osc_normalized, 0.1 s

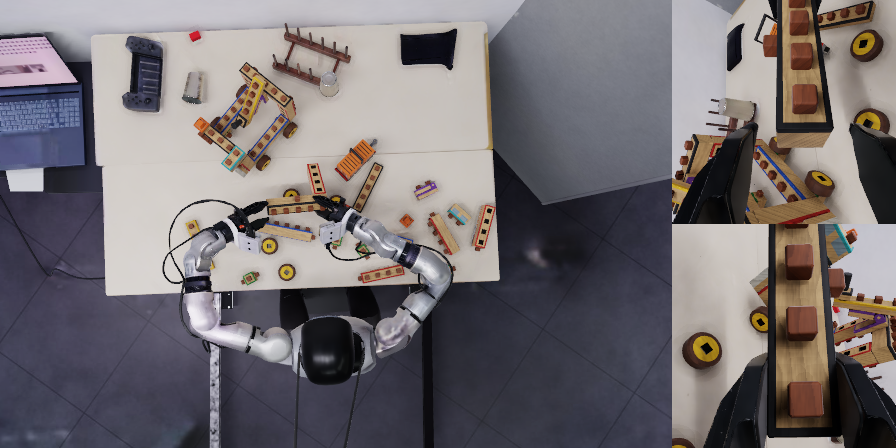R 358 17 207, 52 78 -34, 66 -11 75, 31. L 344 150 242, 40 -77 -49, -66 12 -74, 50. Camera 240 -24 1505, 5 -1 -100, -9 -100 0

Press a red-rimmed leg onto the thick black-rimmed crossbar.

[-0.004, 0.003, 0.001, -0.002, -0.004, 0.007, 1.00, -0.002, -0.029, -0.012, -0.016, 0.002, -0.005, -0.24]
